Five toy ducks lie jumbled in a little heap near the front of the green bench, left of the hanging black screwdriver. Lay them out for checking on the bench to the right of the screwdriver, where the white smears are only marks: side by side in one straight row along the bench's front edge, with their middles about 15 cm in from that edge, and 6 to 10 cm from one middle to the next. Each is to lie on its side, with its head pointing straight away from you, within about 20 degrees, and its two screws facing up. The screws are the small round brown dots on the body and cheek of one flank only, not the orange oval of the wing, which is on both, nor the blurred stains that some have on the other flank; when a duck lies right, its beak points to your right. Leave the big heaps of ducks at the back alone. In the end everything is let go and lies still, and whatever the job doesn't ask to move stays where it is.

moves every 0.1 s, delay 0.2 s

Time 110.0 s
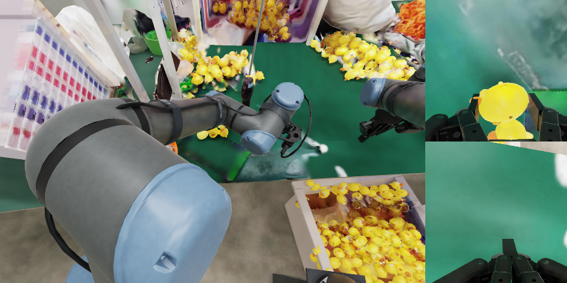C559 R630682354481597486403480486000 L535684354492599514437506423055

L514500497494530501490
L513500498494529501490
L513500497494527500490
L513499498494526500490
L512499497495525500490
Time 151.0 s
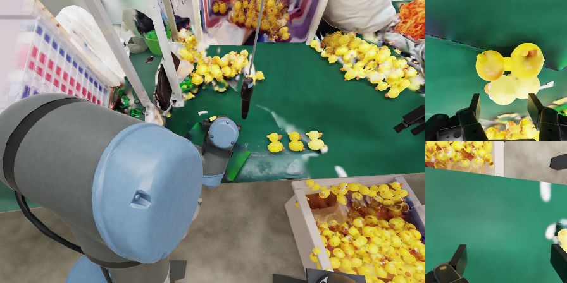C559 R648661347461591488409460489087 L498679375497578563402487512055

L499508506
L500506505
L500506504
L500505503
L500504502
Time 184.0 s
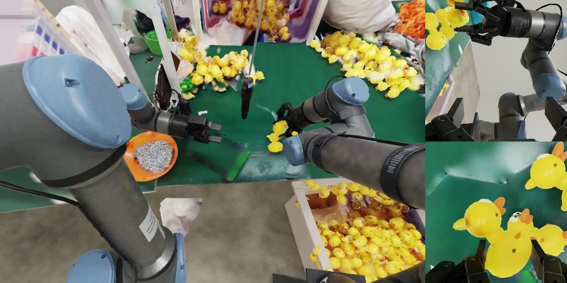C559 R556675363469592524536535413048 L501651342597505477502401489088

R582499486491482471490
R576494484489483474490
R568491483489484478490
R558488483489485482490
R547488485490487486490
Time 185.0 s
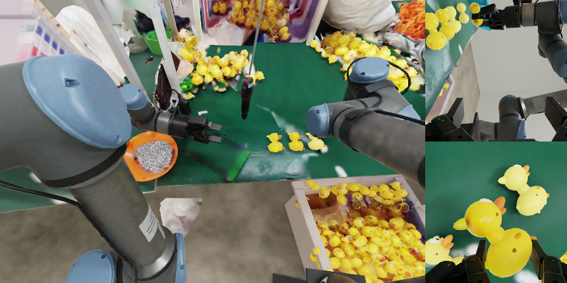C559 R611673353528596500576478438048 L501651342597505477502401489088

hold
hold
R500506500
R500512500
R500517500
R500517500
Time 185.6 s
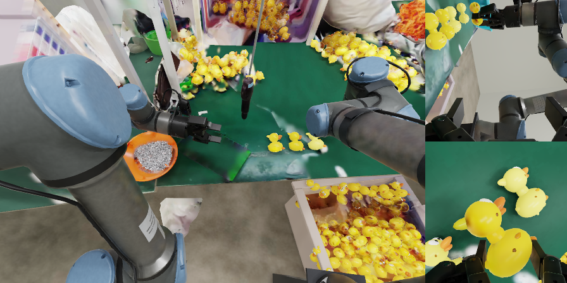C559 R611673353528596500576478439048 L501651342597505477502401489088

R500517499
R500517499
R500517499
R500517500
R500517500
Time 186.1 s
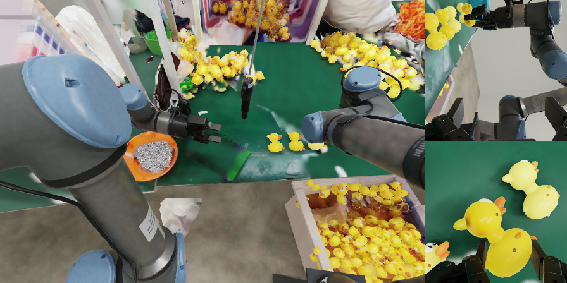C559 R611681353528596500576478439048 L501651342597505477502401489088

R500517500
R500514499
R500510499
R500506499
R500504500
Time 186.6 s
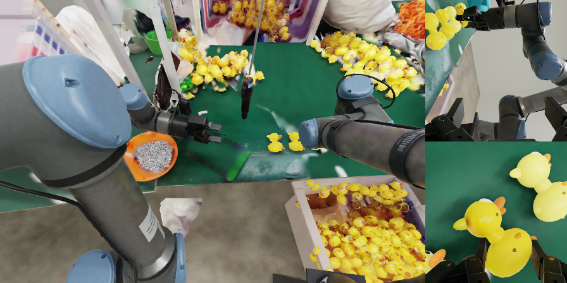C559 R611688354528596500576478439048 L501651342597505477502401489088

R500503500500500500514
R500503500500500500514
R500501500500500500514
R500500499500500500508
R498494499
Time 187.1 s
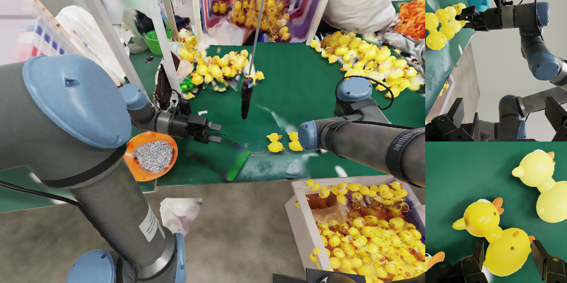C559 R611689354528596500576478439062 L501651342597505477502401489088

R496488499
R495483500
R496486501
R497486501500500500525
R498485501500500500525
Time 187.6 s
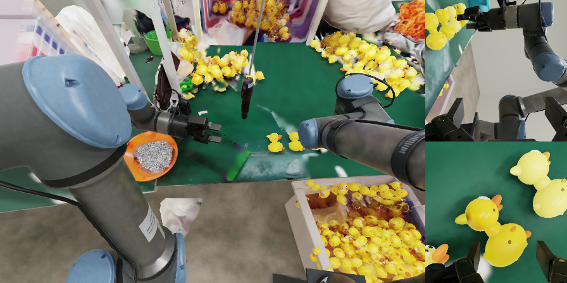C559 R610686353528596500576478439062 L501651342597505477502401489088

R498482501500500500524
R498482501500500500510
R498487501
R499493501
hold
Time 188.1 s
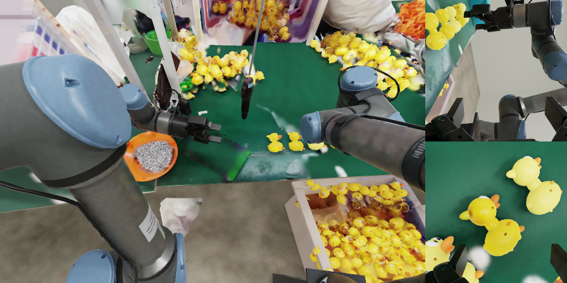C559 R609679353528596499576477439087 L501651342597505477502401489088

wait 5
R492488500500497502500
R472458499501489506500
R449422494502479510500
R436400484503473512500
R441405475503473511500
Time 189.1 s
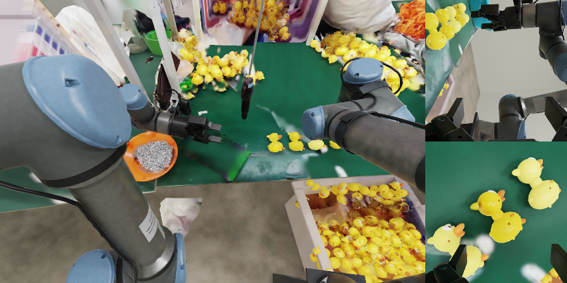C559 R600665353522598503584483448087 L501651342597505477502401489088

R460433476502481508500
R482469487501491504500
R496492497
hold
hold
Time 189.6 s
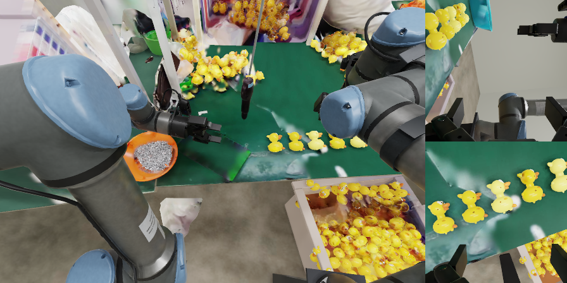C559 R584638345509599510596494471087 L501651342597505477502401489088

hold
hold
hold
hold
hold
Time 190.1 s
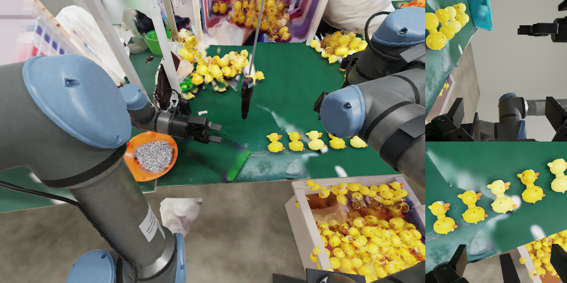C559 R584638345509599510596494471087 L501651342597505477502401489088

hold
hold
hold
hold
hold
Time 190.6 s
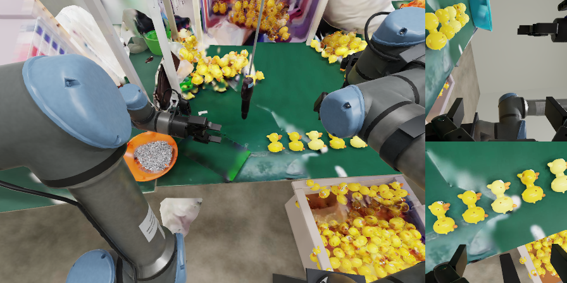C559 R584638345509599510596494471087 L501651342597505477502401489088

hold
hold
hold
hold
hold
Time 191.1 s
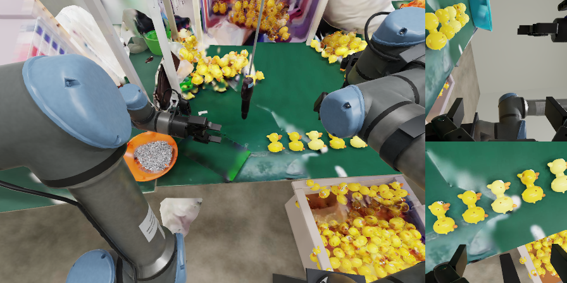C559 R584638345509599510596494471087 L501651342597505477502401489088

done
